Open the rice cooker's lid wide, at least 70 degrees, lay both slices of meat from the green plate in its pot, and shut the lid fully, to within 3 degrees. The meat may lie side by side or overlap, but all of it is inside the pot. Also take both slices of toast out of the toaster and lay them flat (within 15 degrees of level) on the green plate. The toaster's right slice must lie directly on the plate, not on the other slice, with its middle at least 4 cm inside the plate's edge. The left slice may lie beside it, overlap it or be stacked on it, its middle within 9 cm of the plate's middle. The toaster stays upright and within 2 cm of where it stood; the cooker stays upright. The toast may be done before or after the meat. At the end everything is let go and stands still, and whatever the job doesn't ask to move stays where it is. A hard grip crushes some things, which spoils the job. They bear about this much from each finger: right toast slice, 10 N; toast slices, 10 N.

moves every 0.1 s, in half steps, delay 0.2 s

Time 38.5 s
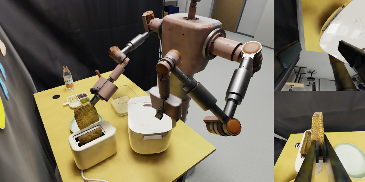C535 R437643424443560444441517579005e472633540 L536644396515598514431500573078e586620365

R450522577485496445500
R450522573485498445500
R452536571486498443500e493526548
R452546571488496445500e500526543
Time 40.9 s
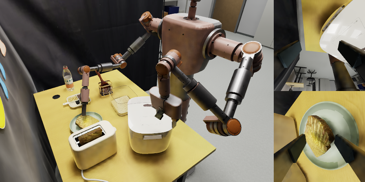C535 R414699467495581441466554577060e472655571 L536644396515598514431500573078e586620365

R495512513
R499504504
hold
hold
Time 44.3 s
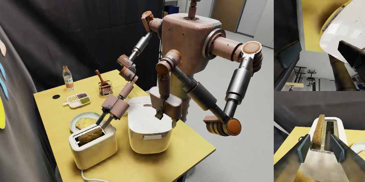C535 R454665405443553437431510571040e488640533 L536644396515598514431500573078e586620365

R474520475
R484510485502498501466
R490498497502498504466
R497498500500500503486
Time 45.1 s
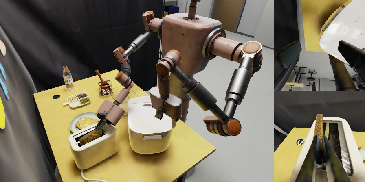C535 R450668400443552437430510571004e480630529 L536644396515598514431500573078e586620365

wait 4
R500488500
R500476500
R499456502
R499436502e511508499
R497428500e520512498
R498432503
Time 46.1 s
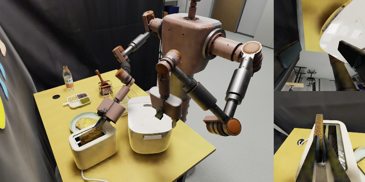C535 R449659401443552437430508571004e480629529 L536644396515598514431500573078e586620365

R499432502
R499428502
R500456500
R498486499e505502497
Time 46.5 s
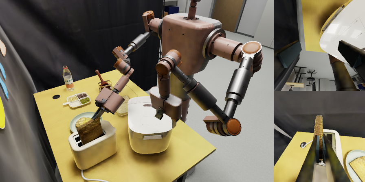C535 R449648401443553437430509571004e480628528 L536644396515598514431500573078e586620365

Re508508499
hold
hold
hold
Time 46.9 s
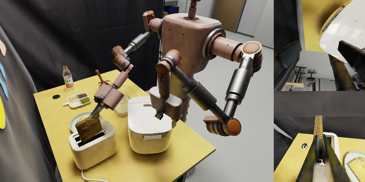C535 R449644401443552437430510571004e479627528 L536644396515598514431500573078e586620365

hold
R489498524499500494500
R476496550499500492500
R457498581495502483500
R447502601494504475500e469562575
R439510607491506463500e480564578
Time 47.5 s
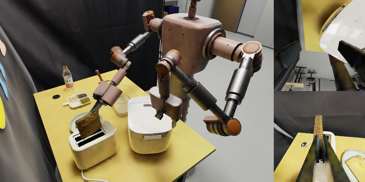C535 R446643410447555435431516570004e475631535 L536644396515598514431500573078e586620365

R436518605487508452500
R434522603487508449500
R433524602488508447500
R435530599488506447500e492536565
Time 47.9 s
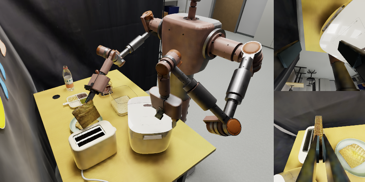C535 R433646432463564433442541571004e470642550 L536644396515598514431500573078e586620365

R438536596487506449500e501536557
R450558580489508456500
R458576566493506467500
R475590539496504482500
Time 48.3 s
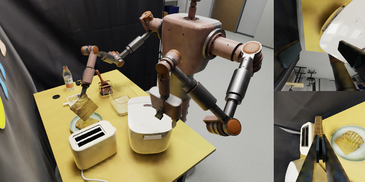C535 R423652449482568429461562568004e468648562 L536644396515598514431500573078e586620365

R488596519497502490500
R497600508
R500600503
R503572502
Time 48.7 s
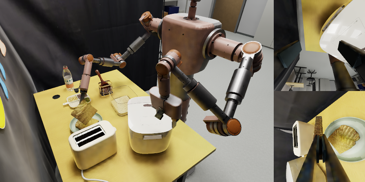C535 R418673456490567427470568567004e472655570 L536644396515598514431500573078e586620365

R503546502
R502522501500500500518
R500508503502500501518e509504495
R497510508504500501524
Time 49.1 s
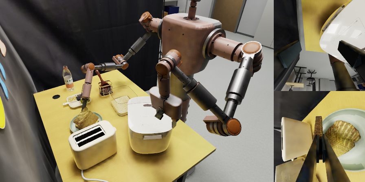C535 R418684456490567427471568567017e475658572 L536644396515598514431500573078e586620365

R495516513506500502519
R490526523509500505523
R488536529513500505519
R487540533515500507500
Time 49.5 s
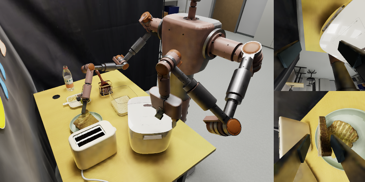C535 R417687458489570429469565569055e476658572 L536644396515598514431500573078e586620365

R487538533515500507500
R487534530513500505500
R487532526512500504500
R490528523509500505500
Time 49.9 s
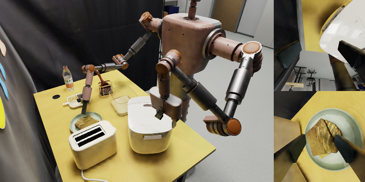C535 R415694465486576437467556576060e475659574 L536644396515598514431500573078e586620365

R491524521509500505500
R496514512
R499504504
hold
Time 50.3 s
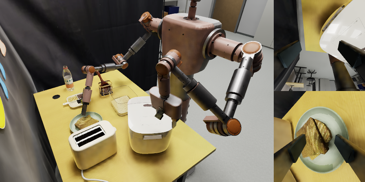C535 R413699468483579442465551579060e474659576 L536644396515598514431500573078e586620365

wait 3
R499482504
R499466507
R499444512
R496426515
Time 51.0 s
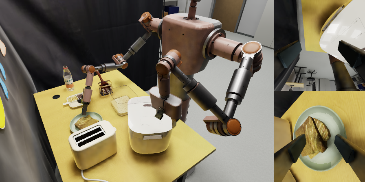C535 R414697470484580442465550579060e473658576 L536644396515598514431500573078e586620365

R495420516
R495420516
R495436513
R495450509
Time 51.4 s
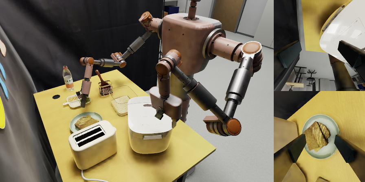C535 R413684473484580443465550580060e470656577 L536644396515598514431500573078e586620365

R496474505
R499492502
hold
hold
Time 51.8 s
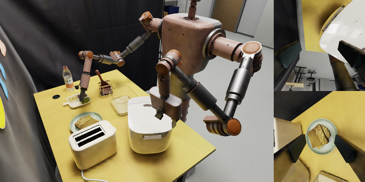C535 R412675475483580442465550579060e467654577 L536644396515598514431500573078e586620365

hold
hold
hold
hold
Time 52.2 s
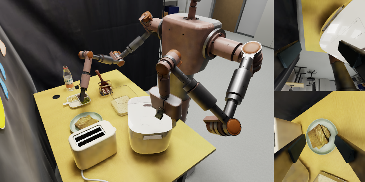C535 R412675475483580442465550579060e467654577 L536644396515598514431500573078e586620365

hold
hold
hold
hold
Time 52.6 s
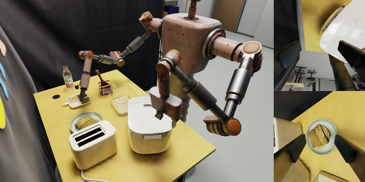C535 R412675475483580442465550579060e467654577 L536644396515598514431500573078e586620365

hold
hold
hold
hold
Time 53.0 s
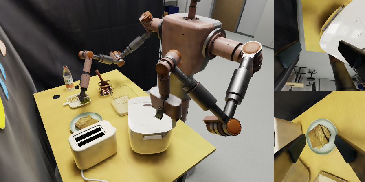C535 R412675475483580442465550579060e467654577 L536644396515598514431500573078e586620365

done
